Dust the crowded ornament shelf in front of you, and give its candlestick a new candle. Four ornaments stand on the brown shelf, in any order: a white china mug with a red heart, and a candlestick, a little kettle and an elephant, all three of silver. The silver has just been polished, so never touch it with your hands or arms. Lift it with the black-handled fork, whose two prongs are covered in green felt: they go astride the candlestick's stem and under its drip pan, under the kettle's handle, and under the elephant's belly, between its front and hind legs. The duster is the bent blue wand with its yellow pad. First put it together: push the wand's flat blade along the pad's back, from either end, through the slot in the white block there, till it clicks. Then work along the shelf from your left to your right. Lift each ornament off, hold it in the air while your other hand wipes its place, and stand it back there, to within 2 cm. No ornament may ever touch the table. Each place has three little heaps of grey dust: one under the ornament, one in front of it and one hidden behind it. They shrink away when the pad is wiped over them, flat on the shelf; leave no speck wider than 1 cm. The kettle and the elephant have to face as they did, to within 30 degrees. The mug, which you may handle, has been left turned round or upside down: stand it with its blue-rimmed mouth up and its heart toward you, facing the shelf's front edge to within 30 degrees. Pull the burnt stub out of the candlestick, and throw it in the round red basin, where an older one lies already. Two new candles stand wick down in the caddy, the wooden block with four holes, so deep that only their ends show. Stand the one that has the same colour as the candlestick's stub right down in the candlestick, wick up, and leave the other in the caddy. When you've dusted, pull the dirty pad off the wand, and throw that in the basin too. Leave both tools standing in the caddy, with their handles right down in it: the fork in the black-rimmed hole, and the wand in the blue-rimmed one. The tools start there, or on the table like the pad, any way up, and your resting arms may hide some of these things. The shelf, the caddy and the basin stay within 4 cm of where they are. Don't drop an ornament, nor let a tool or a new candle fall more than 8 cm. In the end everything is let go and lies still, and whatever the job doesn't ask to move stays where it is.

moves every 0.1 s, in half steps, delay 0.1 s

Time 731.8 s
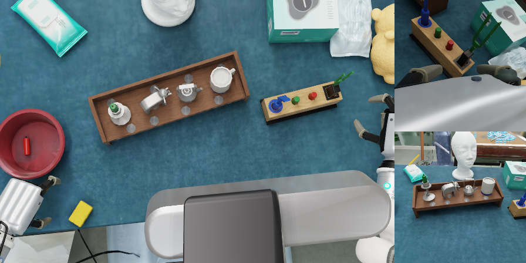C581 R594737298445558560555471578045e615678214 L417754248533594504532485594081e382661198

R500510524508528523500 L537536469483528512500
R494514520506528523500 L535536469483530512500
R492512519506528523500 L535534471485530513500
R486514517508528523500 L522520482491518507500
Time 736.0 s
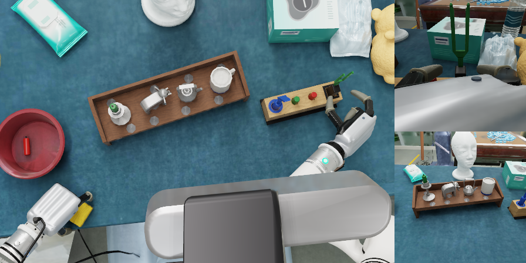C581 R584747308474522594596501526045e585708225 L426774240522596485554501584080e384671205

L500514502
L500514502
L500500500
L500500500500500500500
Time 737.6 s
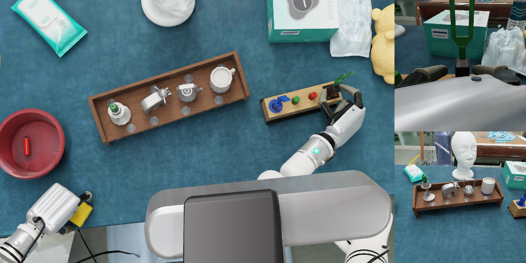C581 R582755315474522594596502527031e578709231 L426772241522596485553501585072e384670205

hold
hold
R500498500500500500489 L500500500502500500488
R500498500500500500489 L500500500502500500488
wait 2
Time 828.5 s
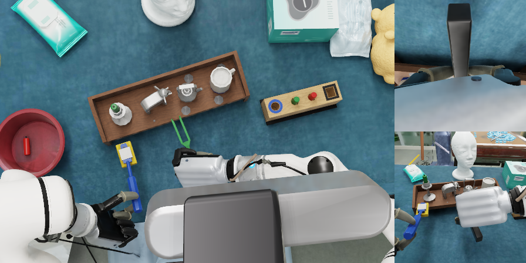C581 R497748274488584552405506469017e599695230 L467736250576530557501588452017e452627247

R511476515507534509490
R506486517509532513490
R503496506503520508490
R500498500500506504490
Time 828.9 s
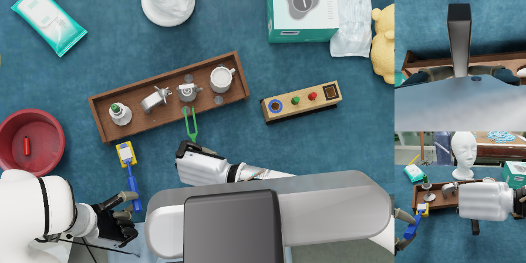C581 R498745276494581558401500489017e603695224 L467736250576530557501588452017e452627247

Re497506492
hold
hold
hold
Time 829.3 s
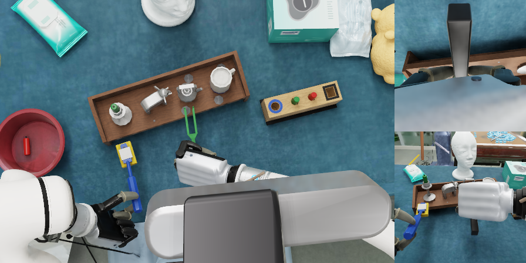C581 R498745276493581558401500489017e602696223 L467736250576530557501588452017e452627247

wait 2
R499502514502500498490
R497502528
R495500534
R493498529
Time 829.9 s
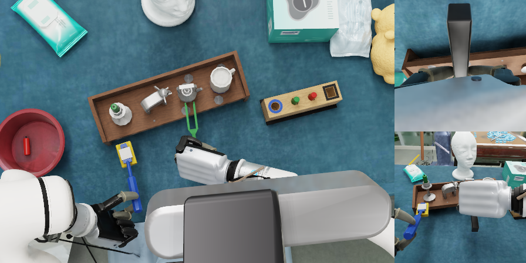C581 R498745281494581559401501489017e601696224 L467736250576530557501588452017e452627247

R494498526
R494496526e485510507
R493498527
R493498529
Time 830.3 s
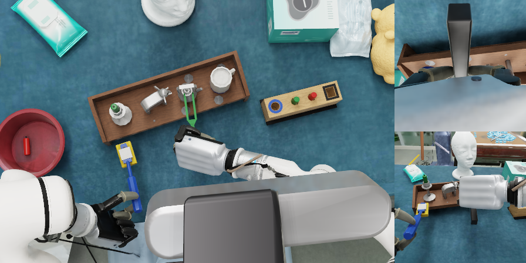C581 R497745286494581558401501489017e598698227 L467736250576530557501588452017e452627247

R493498527
R494496524
R494498520
R495498510
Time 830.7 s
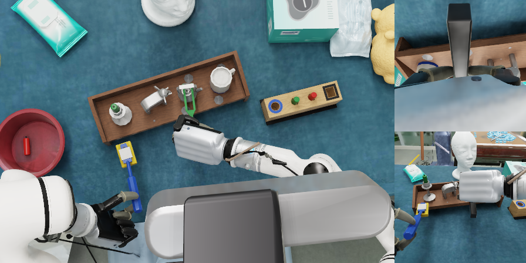C581 R496745291494581559401501489017e596698229 L467736250576530557501588452017e452627247

R495498508
R495498512
R497498514
R497498514
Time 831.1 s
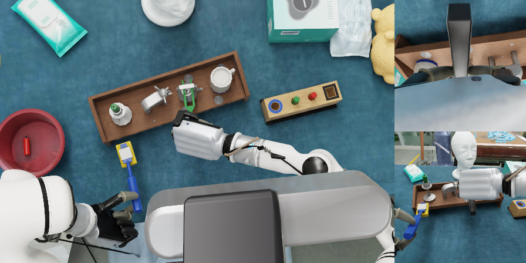C581 R496746293494581558401501489017e595699231 L467736250576530557501588452017e452627247

R495498512
R495496506
R496496500
hold
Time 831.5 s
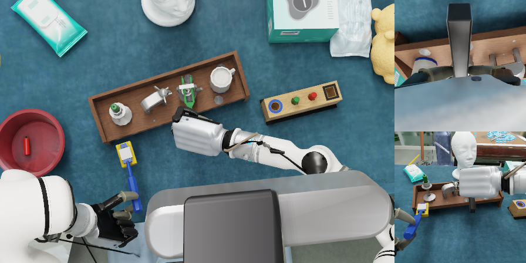C581 R496745295494581558401501489017e594698232 L467736250576530557501588452017e452627247

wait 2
R498490500
R500482500
R502478502
R502478502
R500470500 L529502513
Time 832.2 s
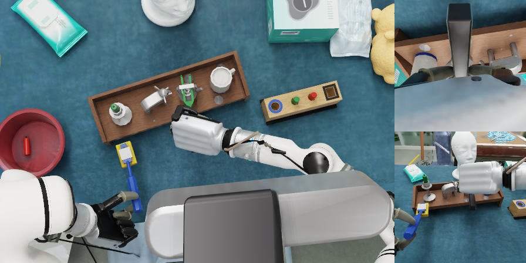C581 R496741295494581558401500489017e596695234 L467736250576530557501588452017e453627247

R500462500 L556504525
R500456500 L572502529
R502474502 L543502516
R502472502e509482507 L545502516
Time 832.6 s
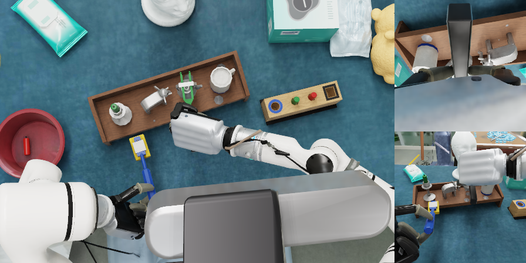C581 R495734295494581558401500489017e599690237 L477737255576530557502588452017e460627245

R502462500 L556504523
R502448504 L574502529
R502468504 L545502516
R514472505 L543502516500504498490
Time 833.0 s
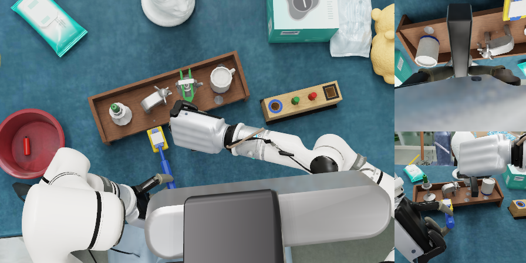C581 R496727295494581558401500489017e601684239 L487737259576530557502588452017e468628243

R524468504 L554504523
R529460507 L574502527
R520476504 L545502514
R528486505 L545502514
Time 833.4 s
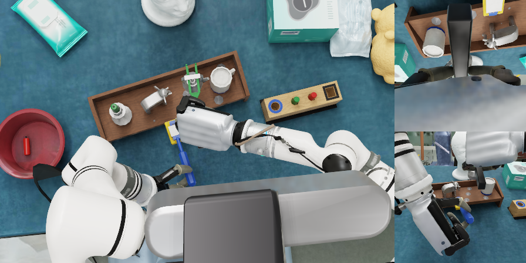C581 R500721295494581558401500489017e604681237 L498738264576530557502587452017e474630241

R540492506 L550506521
R541490510 L558502522
R533494507 L545502516
R532494505 L529508513
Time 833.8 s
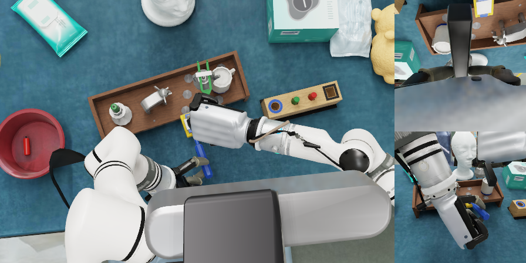C581 R507719296493581559401500488017e606682234 L507739269576530558502587451017e478632240

R531496507 L515514507
R527496507 L507514507
R522496506 L507512507
R518496504 L508510505
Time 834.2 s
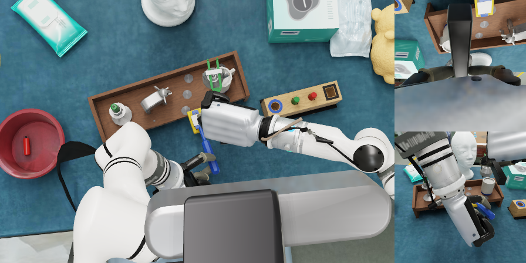C581 R511718297493581558401500488017e608682231 L509741271576530557501588452017e479635240

R518498504 L506508503
R518498504 L506508505
R518498506 L506508505
R514498505 L506508503
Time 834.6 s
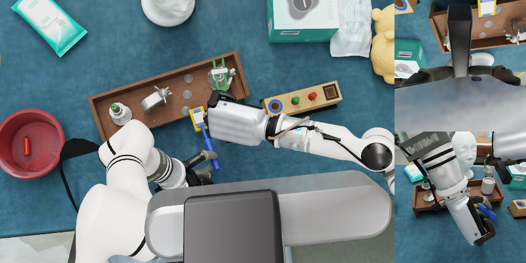C581 R514718297493581558401500488017e608682230 L510742272577530557501588452017e479636241

R510500503 L504504500
R506500503
R504500502
hold
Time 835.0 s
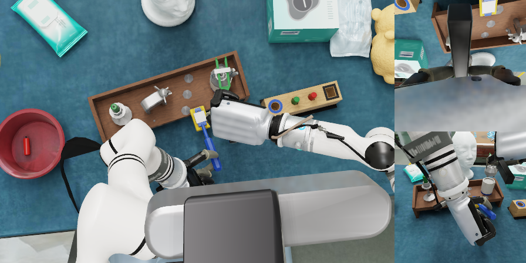C581 R515718297494581558401501489017e609682229 L510743272577530557501587452017e479637241

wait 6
L500504500498500500490
L500506500
L500506500
L500506500
L500506500
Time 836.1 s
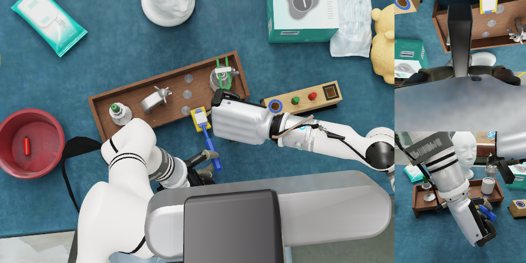C581 R515718297494581558401501489017e609682229 L510744272577531557502587451017e479638242

L498506502
L500504502
L500506500
L500500500
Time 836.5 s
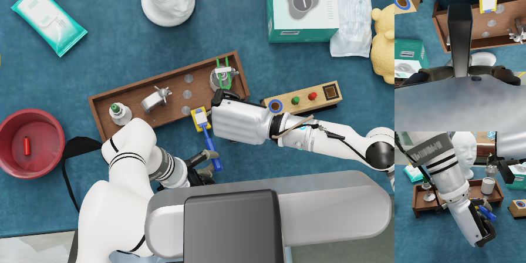C581 R515718298494581558401501489017e609682229 L511745272577530557502587451017e479639242

L500500500
hold
hold
hold
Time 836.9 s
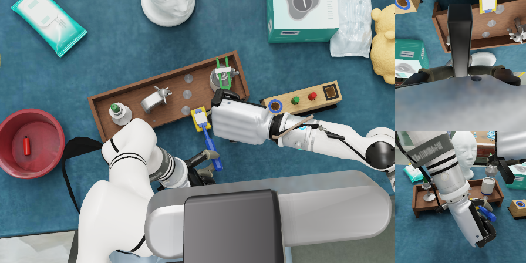C581 R515718298494581558401501489017e609682229 L511745272577531557502587451017e478640243

L492502519
L484504537
L479504550
L479504550
L481502550
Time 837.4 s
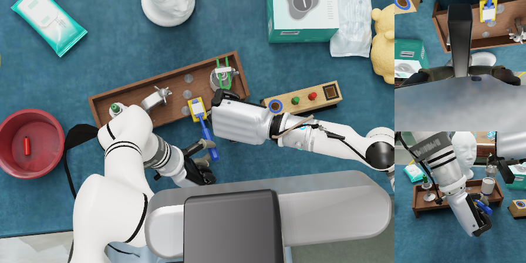C581 R515718298494581558401501489017e609682229 L508745281576531557502587451017e475643245

L481502550
L481502550
L481502550
L477500530
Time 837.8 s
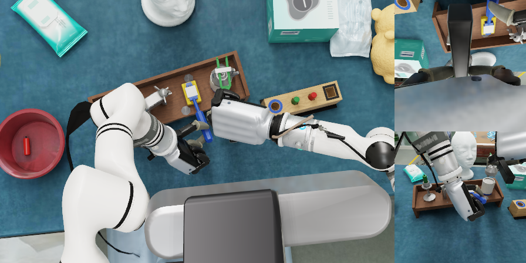C581 R515718298494581558401501489017e609682229 L504745291576531557502587450017e470648249

L473500511
L470502495
L471502487
L489502471
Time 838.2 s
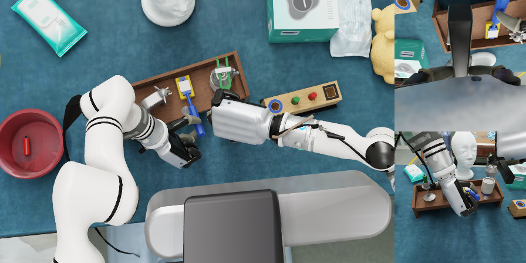C581 R515718298494581558401501489017e609682229 L499746291577530556501587451017e468649250

L506500456
L517498447
L517498449
L517500449
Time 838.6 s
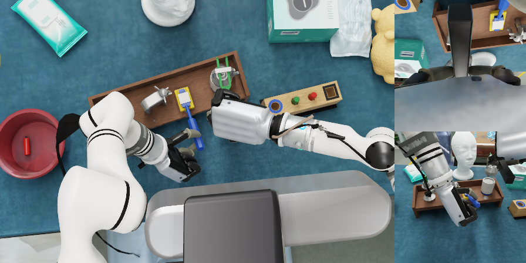C581 R515718298494581558401501489017e609682229 L501746281577531556501587451017e472644247

L517500449
L515498451
L514498455
L509498471
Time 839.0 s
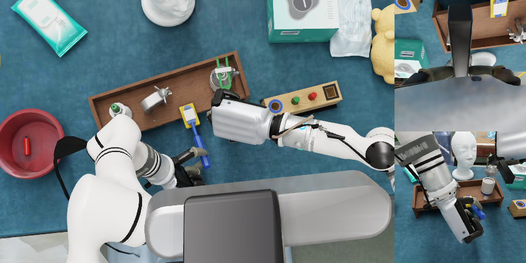C581 R515718298494581558401501489017e609682229 L504746272577531556501587451017e475639244

L509476471
L511452465
L510462477
L505486494
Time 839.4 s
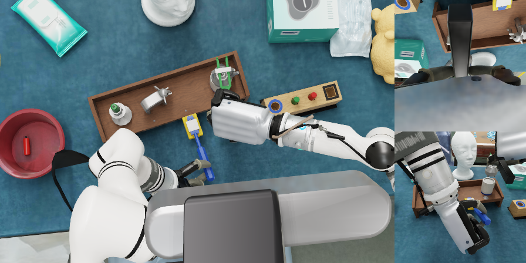C581 R515718298494581558401501489017e609682229 L506740266577531556502587451017e478633240

hold
hold
R482502498 L471498489502494500490
R462506494 L444494479500488500490
R451508489 L428494473496482500490
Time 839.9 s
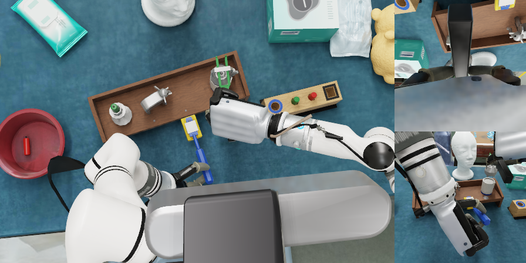C581 R513718298494581558401501490017e608682230 L501739263575530559503587451017e476630240

R467506493 L455496488498486500490
R467506493 L453498485498486500490
R459510492 L442494478500486498490
R449510489 L426496473498482500490
